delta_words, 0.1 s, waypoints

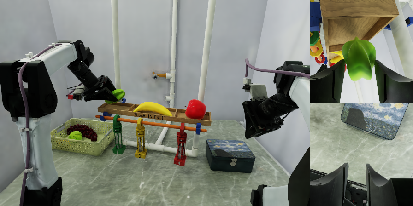R 320 287 491, -17 74 65, 97 -1 26, 25. L -174 221 686, 48 84 27, -8 -26 96, 45. Camera 520, 0 35 94, 100 0 0

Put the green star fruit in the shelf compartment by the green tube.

R right 0 tipaway 0 open 1 L right 1 tipaway 0 close 7
